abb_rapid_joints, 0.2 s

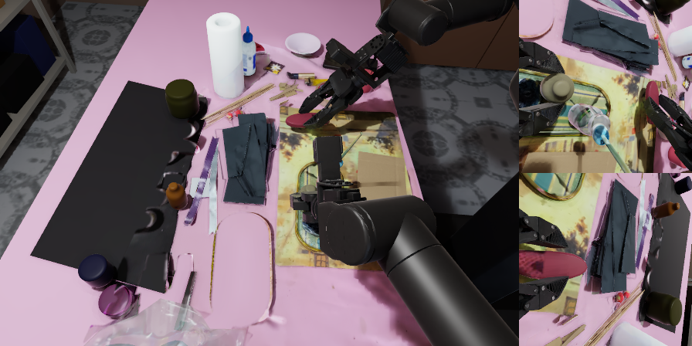R joints 30 -36 5 -130 -35 43 -12, 348 -227 53, 65 20 -73, 30 -95 0, 44. L joints -29 49 -64 -120 23 46 -24, 330 30 61, 13 -60 -79, -98 -20 -1, 46. Camera 392 444 723, 7 -58 -81, -99 -12 0
T_ROB_R: MoveAbsJ [30.4,-35.7,5.1,-129.8,-34.7,43.1,-12.1], vmax, fine, tool0;
T_ROB_R: g_MoveTo 44.5;
T_ROB_L: MoveAbsJ [-29.4,49.0,-63.7,-119.7,22.7,45.7,-24.4], vmax, fine, tool0;
T_ROB_L: g_MoveTo 45.8;

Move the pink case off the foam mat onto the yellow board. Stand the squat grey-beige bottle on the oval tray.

T_ROB_R: MoveAbsJ [34.8,-35.6,4.5,-128.5,-31.8,38.7,-9.9], vmax, fine, tool0;
T_ROB_R: g_MoveTo 31.1;
T_ROB_L: MoveAbsJ [-27.9,48.0,-64.7,-121.8,22.5,47.4,-21.9], vmax, fine, tool0;
T_ROB_L: g_MoveTo 33.8;
